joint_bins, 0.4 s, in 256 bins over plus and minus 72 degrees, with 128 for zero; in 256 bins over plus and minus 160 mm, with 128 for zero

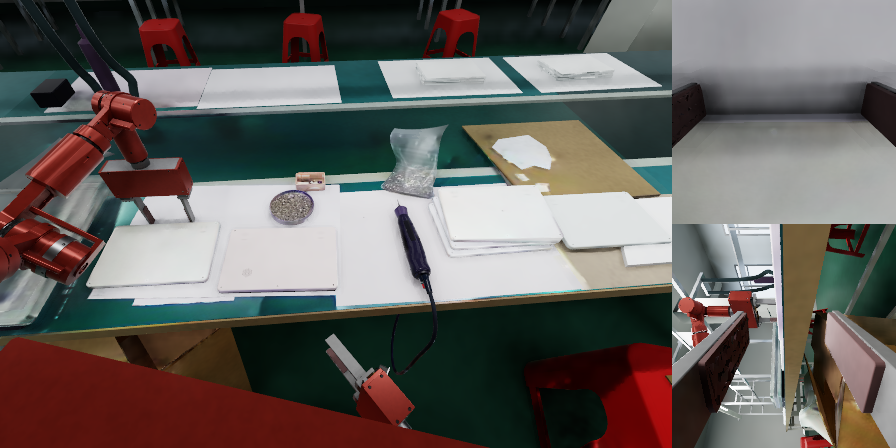R joints 77 -108 -104 -62 115 42 -57, 332 60 -5, 64 77 0, 0 0 -100, 46. L joints -136 -67 115 -66 -35 104 -26, 559 527 15, -2 -1 -100, 26 -97 0, 94. Torso joints 588. Base. Head 11 49. Camera 109 11 612, 65 13 -75, 20 -98 0

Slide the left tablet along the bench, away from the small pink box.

128 128 128 128 128 128 128 125 150 134 119 84 125 146 112 255 128 128 128 128 128 128
